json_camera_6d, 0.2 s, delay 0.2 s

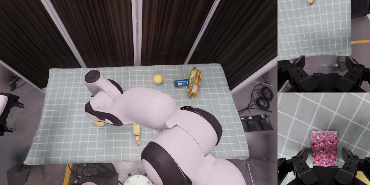R -187 67 919, 1 41 91, 46 81 -37, 72. L -480 100 593, 0 40 92, -9 91 -40, 85. Camera 889, 0 -41 -91
{"right": {"position": [-0.187, 0.067, 0.919], "rotation": [0.889, -0.422, 0.179, 0.458, 0.810, -0.367], "gripper": 0.072}, "left": {"position": [-0.480, 0.100, 0.593], "rotation": [0.996, 0.081, -0.031, -0.087, 0.915, -0.395], "gripper": 0.085}}

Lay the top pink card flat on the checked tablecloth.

{"right": {"position": [-0.187, 0.068, 0.922], "rotation": [0.889, -0.420, 0.183, 0.458, 0.812, -0.361], "gripper": 0.072}, "left": {"position": [-0.479, 0.101, 0.593], "rotation": [0.996, 0.080, -0.032, -0.086, 0.915, -0.395], "gripper": 0.085}}
